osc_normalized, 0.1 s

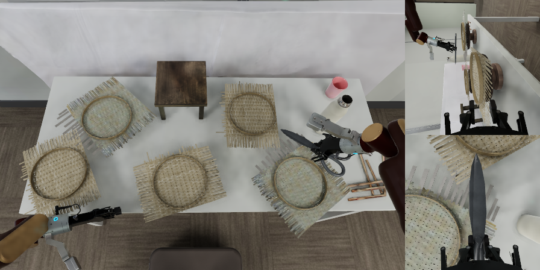R 486 -429 145, 28 24 -93, 86 -49 13, 16. L 265 241 118, 28 -94 -17, -5 17 -98, 25. Camera 150 -7 994, 40 -2 -91, 1 -100 3

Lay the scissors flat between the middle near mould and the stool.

[0.011, 0.088, 0.009, 0.012, -0.005, 0.037, 1.00, 0.000, 0.000, 0.000, 0.000, 0.000, 0.000, 0.20]
